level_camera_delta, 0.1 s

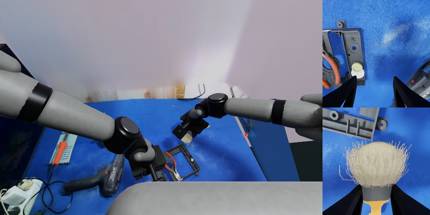R 135 600 407, -1 100 -1, -66 0 75, 34. L -44 537 210, -2 100 -2, -91 -3 -41, 47. Base. Camera 643, 0 73 69, 100 0 0

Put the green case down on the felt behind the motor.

R499483499501500500486 L473496488500500500499
